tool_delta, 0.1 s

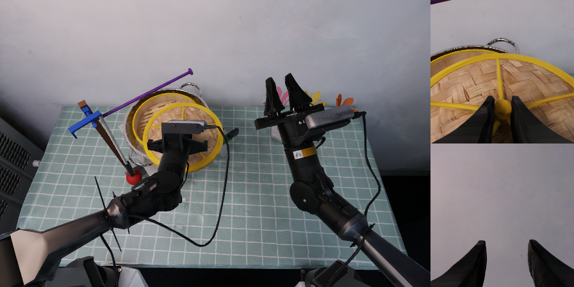R 129 382 358, -26 -41 87, 95 6 31, 33. L -90 562 366, 3 42 91, 100 0 -3, 13. Camera 849, 0 87 50, 100 0 0

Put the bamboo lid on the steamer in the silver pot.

R500500500500500500501 L509478531507500496487
